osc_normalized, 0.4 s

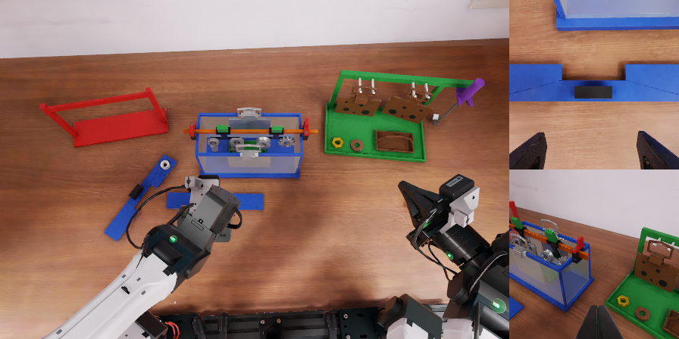R 233 -238 253, 85 48 -21, 49 -87 0, 0. L 241 122 89, 50 -2 -86, -4 -100 0, 56. Camera 72 27 797, 35 -1 -94, -4 -100 0

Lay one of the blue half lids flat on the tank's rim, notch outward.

[0.000, 0.000, 0.000, 0.000, 0.000, 0.000, 1.00, 0.023, -0.011, -0.029, -0.011, -0.004, 0.008, -0.23]
